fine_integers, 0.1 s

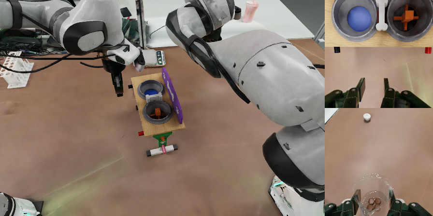R 452 -279 351, 18 -43 -88, -89 -46 4, 51. L 349 111 286, 1 4 -100, -99 -16 -1, 36. Camera -202 3 857, 62 -6 -79, -10 -99 0
45199,-27932,35132,23981,-14446,5673,5140,34862,11091,28616,-23613,20156,347,3632

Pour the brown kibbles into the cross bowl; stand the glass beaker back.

42733,-24611,35542,24147,-14780,5119,1110,35620,14934,28186,-23630,20501,62,3587
